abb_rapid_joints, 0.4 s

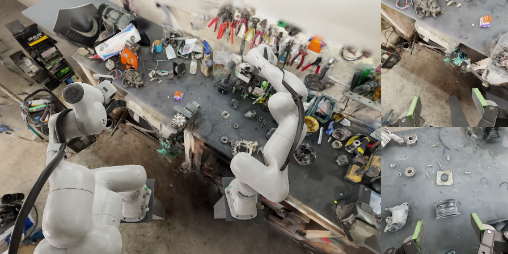R joints 139 -70 -124 -61 -28 79 -134, 612 -354 98, -49 38 -79, 62 79 0, 81. L joints 5 -62 5 -161 1 126 9, 347 352 390, 45 0 -89, -1 -100 0, 88. Camera -198 -9 1207, 46 -1 -89, -2 -100 0
T_ROB_R: MoveAbsJ [139.0,-70.1,-123.8,-60.6,-27.7,79.1,-134.5], vmax, fine, tool0;
T_ROB_R: g_MoveTo 80.6;
T_ROB_L: MoveAbsJ [4.6,-62.3,5.0,-161.2,1.2,125.5,9.3], vmax, fine, tool0;
T_ROB_L: g_MoveTo 87.6;

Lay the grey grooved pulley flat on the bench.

T_ROB_R: MoveAbsJ [142.4,-72.2,-124.6,-54.7,-29.4,76.1,-138.0], vmax, fine, tool0;
